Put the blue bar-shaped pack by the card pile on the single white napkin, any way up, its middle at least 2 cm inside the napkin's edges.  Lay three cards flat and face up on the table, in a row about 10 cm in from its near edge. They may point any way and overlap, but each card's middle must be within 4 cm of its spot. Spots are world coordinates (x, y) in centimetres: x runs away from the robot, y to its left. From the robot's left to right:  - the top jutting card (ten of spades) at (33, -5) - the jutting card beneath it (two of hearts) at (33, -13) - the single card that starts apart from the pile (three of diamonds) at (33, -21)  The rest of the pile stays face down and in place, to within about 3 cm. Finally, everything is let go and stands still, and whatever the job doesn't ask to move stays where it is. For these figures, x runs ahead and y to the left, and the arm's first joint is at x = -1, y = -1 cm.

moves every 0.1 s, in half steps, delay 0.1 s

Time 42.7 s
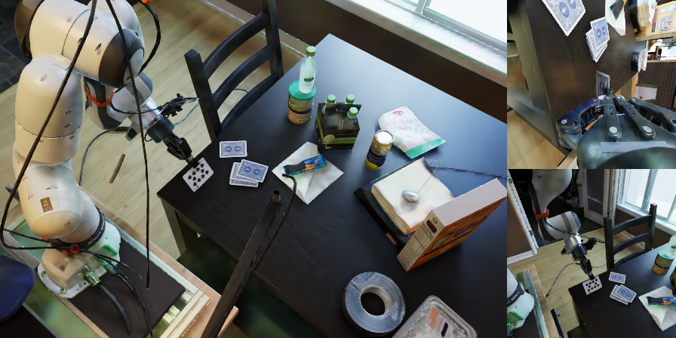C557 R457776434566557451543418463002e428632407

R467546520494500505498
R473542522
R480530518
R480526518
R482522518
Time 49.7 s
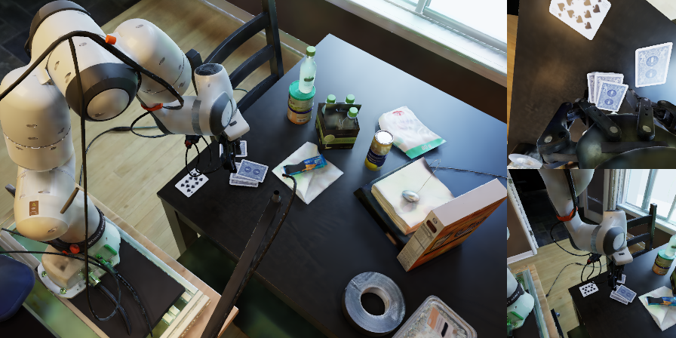C557 R491780438512599489520508598070e433628389

R533530518519516517500
R525530519516510515500
R518528520512508512500
R515524517511506510500
R514522515511504508500
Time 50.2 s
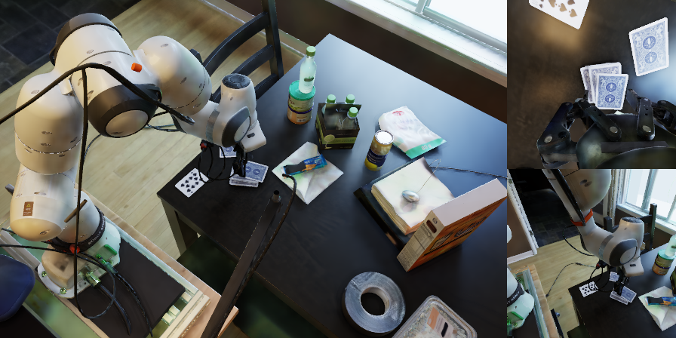C557 R496785438505600495529503596070e441633386

R513518514511504508500
R515518513510504506500
R515516513508504507500
R510514513508502507500
R506510513507500506500
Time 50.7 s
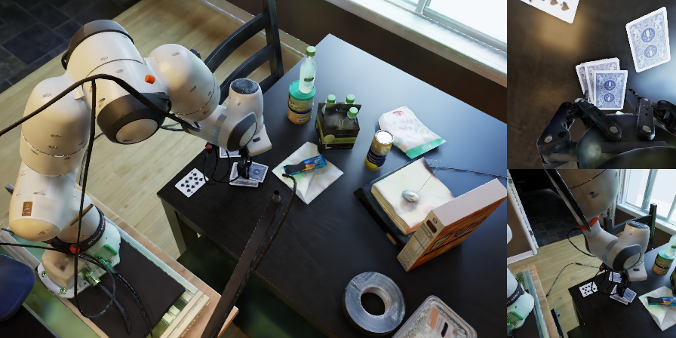C557 R499787438503600497532502595070e444635385

R502506510507500506500
R500504509506500504500
R498502510506498504500
R498502510506498504500
R499502507
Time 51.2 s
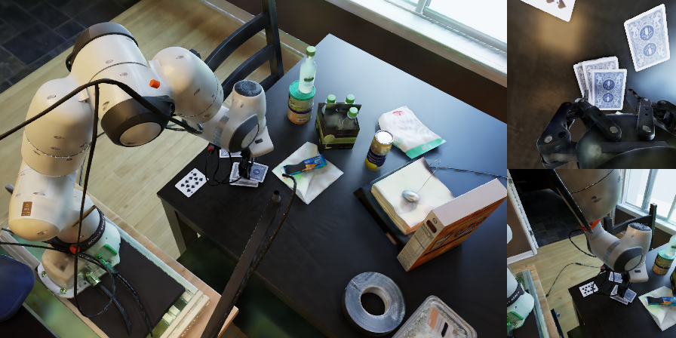C557 R499788439501600499532501595070e446636385

R500502504
hold
hold
hold
hold
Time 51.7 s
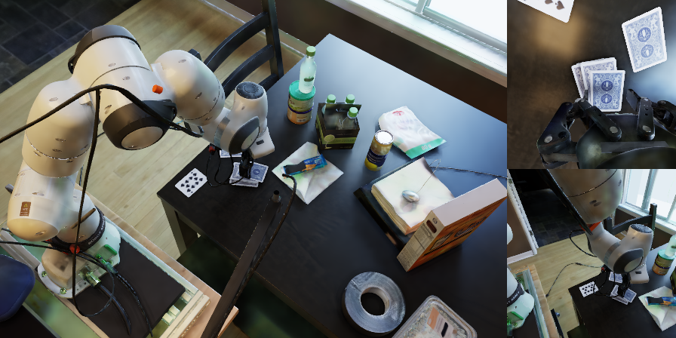C557 R499788440500600501531499595070e447637384

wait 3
R502504499
R503510501
R503512501497498499500
R503516501
R504518500
R504520500
R505520497
R507516497
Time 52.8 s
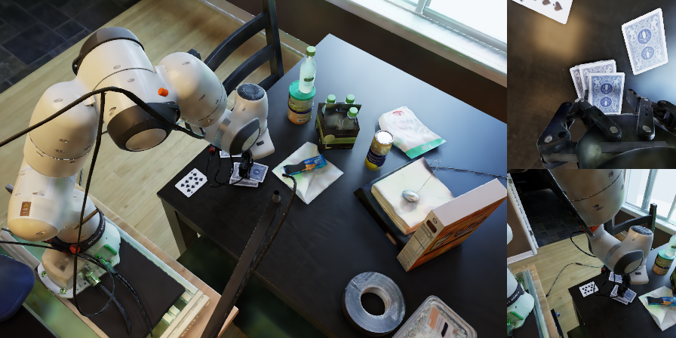C557 R499790440499600501531499595070e448638384

R507512497
R507506497
R507504497
R505504497
R504504498
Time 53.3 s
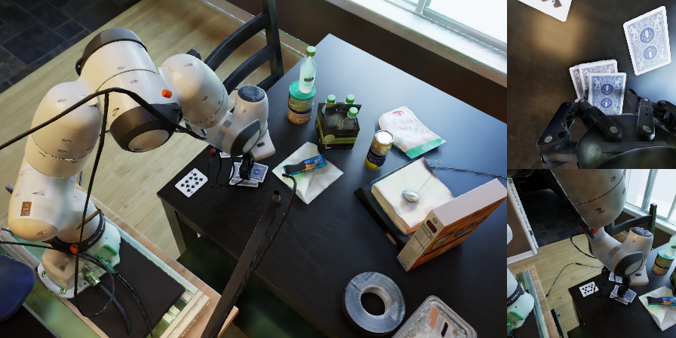C557 R499791440499600501530499595070e449639384

hold
hold
hold
hold
hold
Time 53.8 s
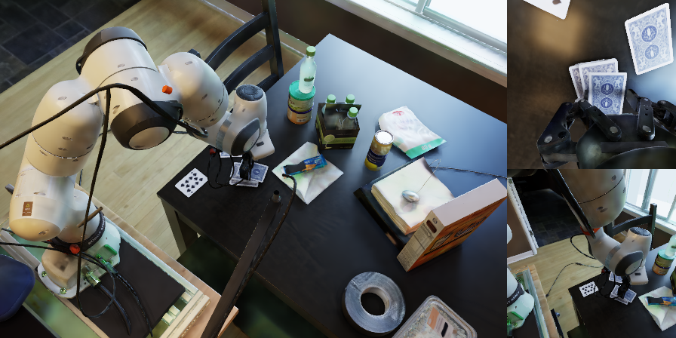C557 R499792440501600500530500595070e449639385

hold
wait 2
R500500500501500502494
R500500500501500502494
hold
hold
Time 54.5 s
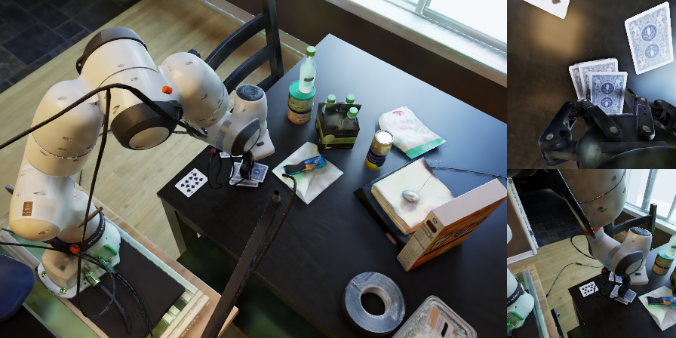C557 R499792440501600500531500595064e449639385

hold
hold
hold
hold
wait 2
R498498501500500500493
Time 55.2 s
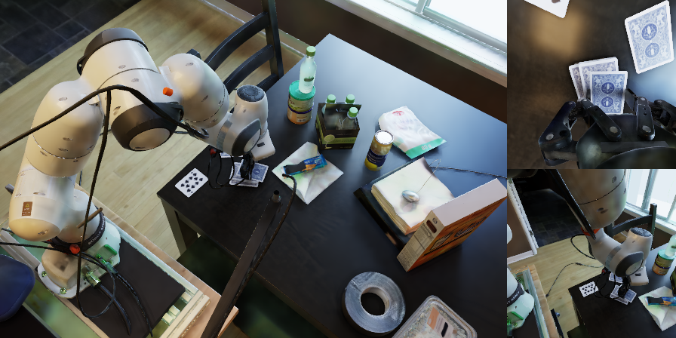C557 R500792440500600500531500595064e449639385

R497500499500500500493
R497500499500500500495
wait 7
R497488499
R497476499
R497464499
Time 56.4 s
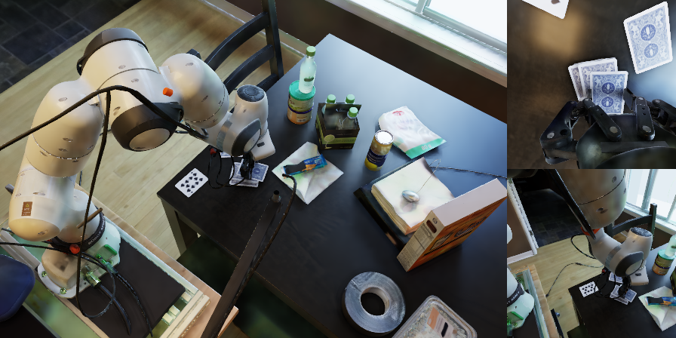C557 R499792441500600501531499595059e449639385

R498452496
R500456491
R500466487
R498476486
R496482487
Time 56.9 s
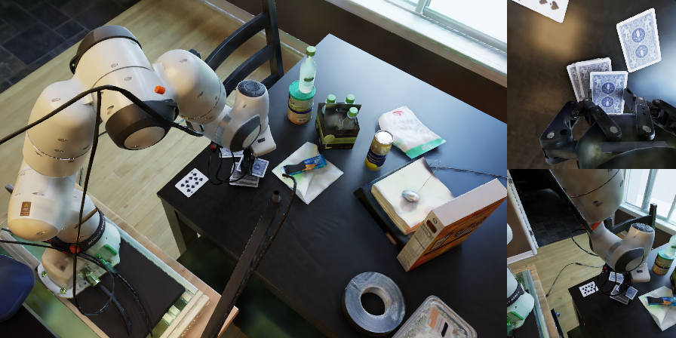C557 R500788442500600502531498595059e447637384

R496486487
R498484487
R499486489
R501488493
R500492496
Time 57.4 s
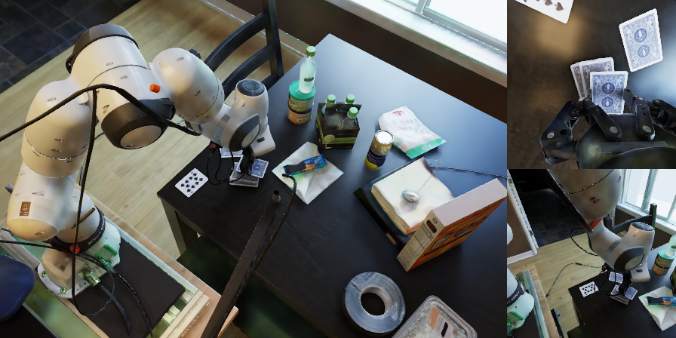C557 R499786440500600501531499595059e446636384

R499498498
hold
hold
R501504502
R502502504
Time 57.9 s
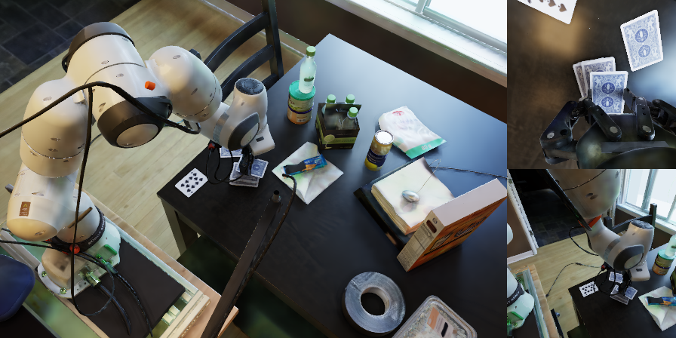C557 R499785440500600500531500595059e445635383

R502502504
R502502504
R502502504
R502502504
R502502504
R502502504
R502502504
R502502504
R502502504
R502502504
R502502504
R504502503
R504502503
R503502501500468500500
R501502502500436500500
R502502499500398500500
R504502494499374498500
R505504491499360498500
R505504491497354499500
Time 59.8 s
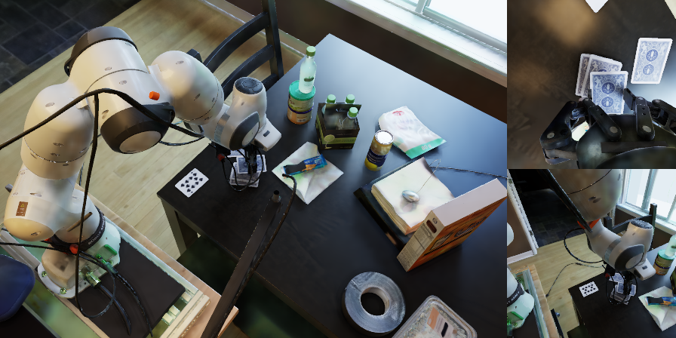C557 R499785441500600502473499596059e447637380

R506504493497352499500
R506504495497350499500
R482502495499390498500
R462502494499432498500
R452502492497464499500
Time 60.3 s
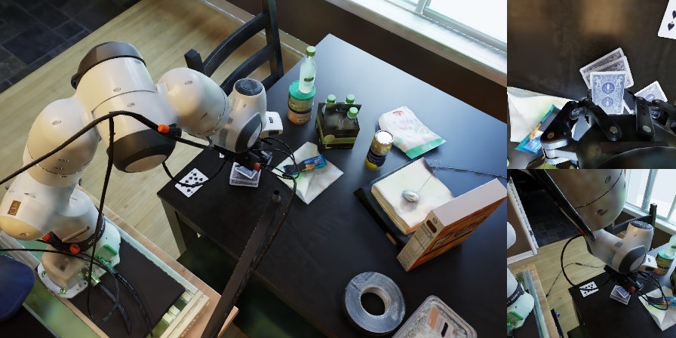C557 R499785441499600502414498552059e449639374

R447508490497478499500
R454510487498486496500
R462512485498490496500
R469510486499492494500
R476508487499496494500
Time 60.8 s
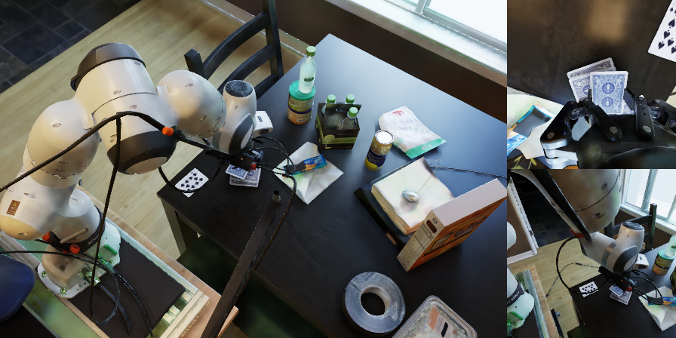C557 R491788441497600501409497540059e449639373

R481508487499498494500
R487512486499500494500
R492514488499500494500
R494514492499500494500
R496512495
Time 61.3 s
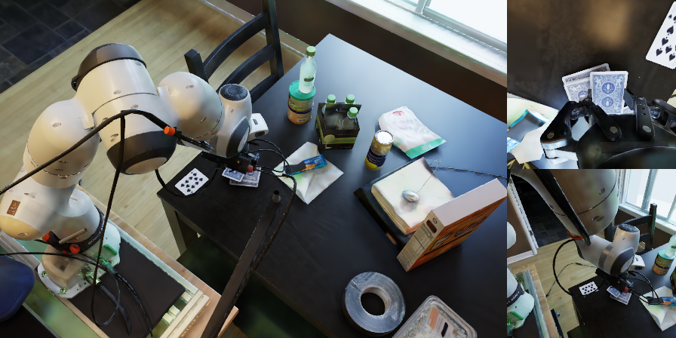C557 R489790440497600501408497538059e450639373

R495510498500502496512
R496506497500502496512
R496506497500502496511
R498504496
R499504498
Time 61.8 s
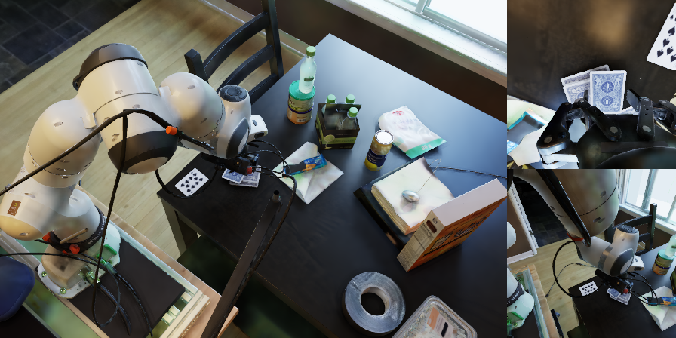C557 R489791440498600501408498538071e450639374

R496504497
R496502497
R496498497
R499496498
R501496497
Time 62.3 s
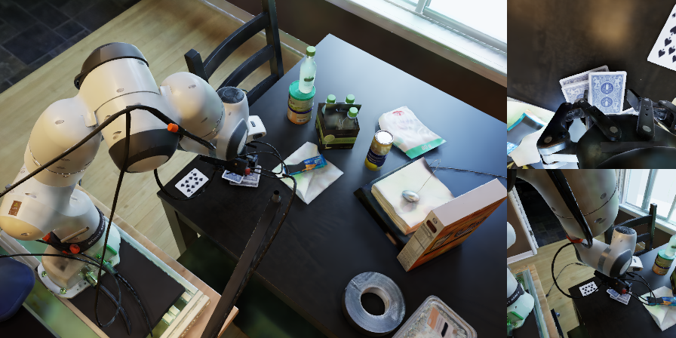C557 R488792440499600501408498539071e450639375

R503496496
R503496496
R503496496
R501496497
R501496497
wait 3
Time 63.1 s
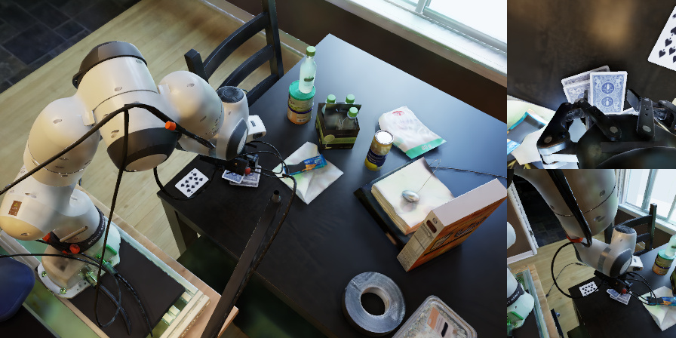C557 R488791440500600501408499539071e449639375

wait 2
R498482501
R498464501
R496456502493500486500
R493452499486498471500
R484458499480498458460
R477464502479498452460
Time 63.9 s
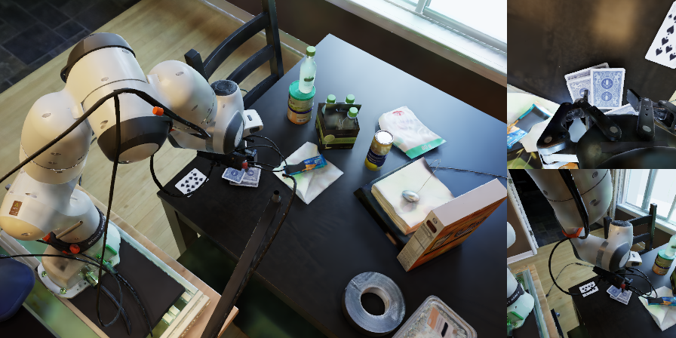C557 R488786440510599496408510538069e443634379

R472470507480500448460
R473476504480500448460
R477482502477502447467
R481488502477502447476
R483496506479502446486
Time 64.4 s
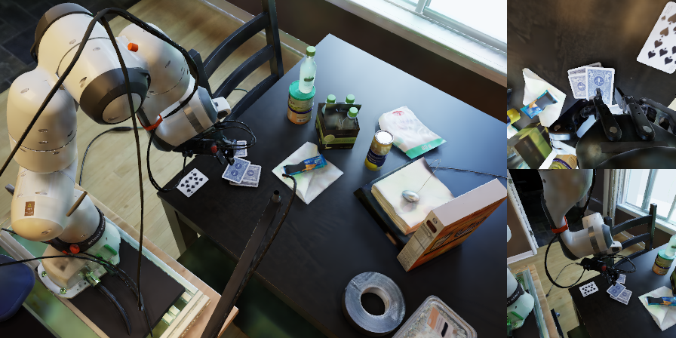C557 R482783442537592485415540534026e434629390

R482502509480500448495
R483512510480500450500
R482524513480500450500
R488538512483500459500
R494546512487500468500
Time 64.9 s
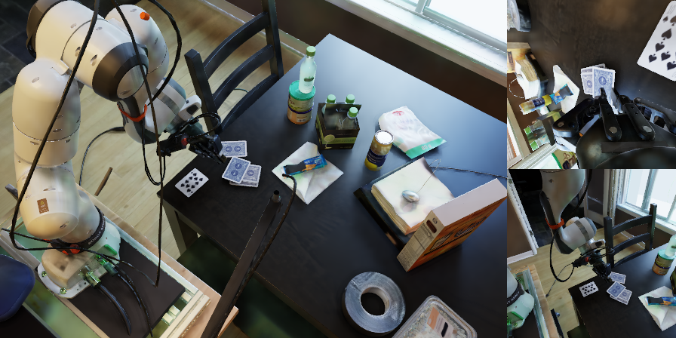C557 R478781442566571474434571526016e431631402

R503548512490502478500
R513548509492502484500
R513542509492502488500
R511540508494502492500
R506540508496502495500
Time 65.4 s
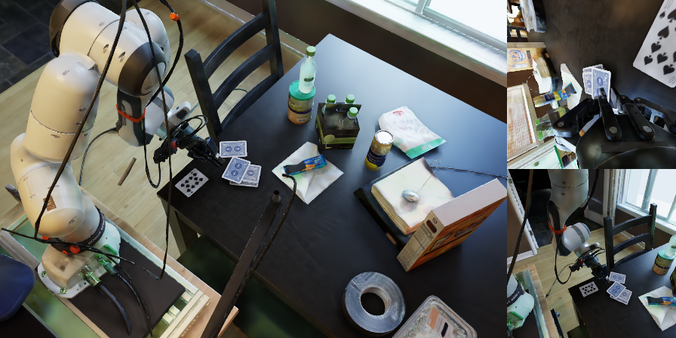C557 R477785443576559471445581522016e436639411

R504538509
R503532507
R503526507
R503522505
R503520505
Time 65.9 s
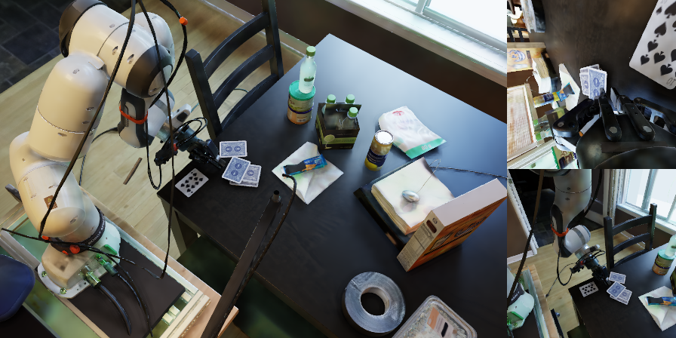C557 R478788443576558471446581522016e438642413

R503518505
R503518505
R502514504
R501508502
hold
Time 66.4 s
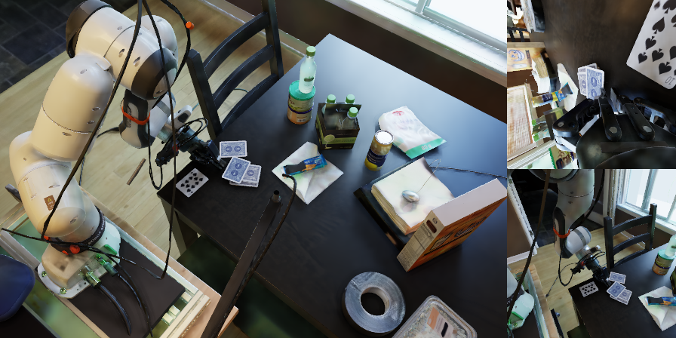C557 R478790444576557470447582521016e440644414

R497504499
R497504499
R497504499
R503506496
R509506496
R514508493
R518508491
R520508491
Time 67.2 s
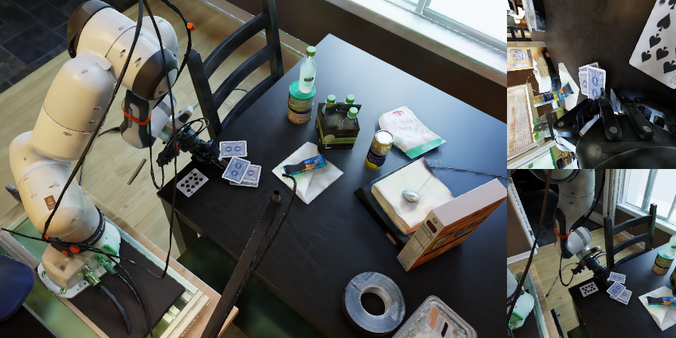C557 R480790444577556470448583521016e440645414

R519506489
R515506490
R511506490501502506500
R507506492501502506500
R503506492501502506500
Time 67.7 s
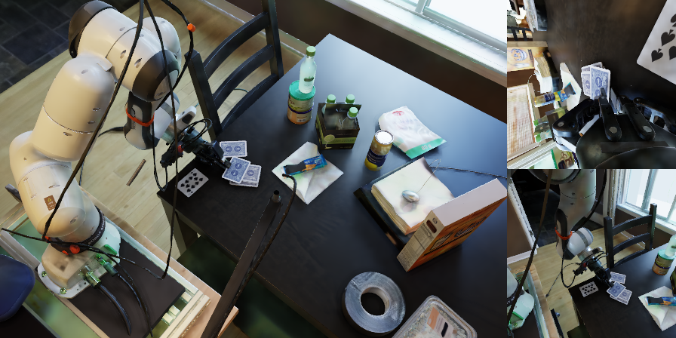C557 R482790443577556470448583521016e441645414

R503506492501502506500
R501506493501502506500
R501506493501502506500
R501506493501502506500
R501506493501502506500
R499506494
R497506495
R496506495
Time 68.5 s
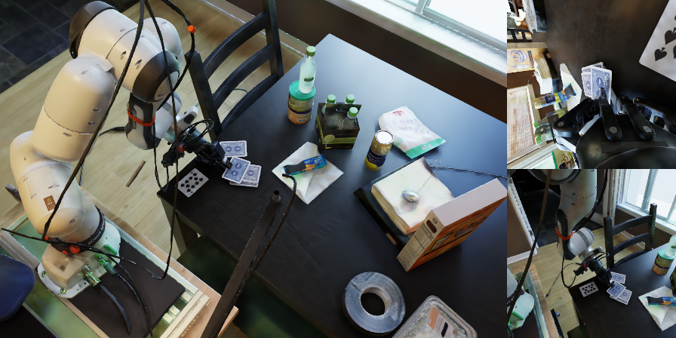C557 R483790443577556469448583522016e441645413

R496506495
R496504495
R496502495
R496502495500500504484
R496502495500500504484
R497500495500500504487
R498496496
R498496496
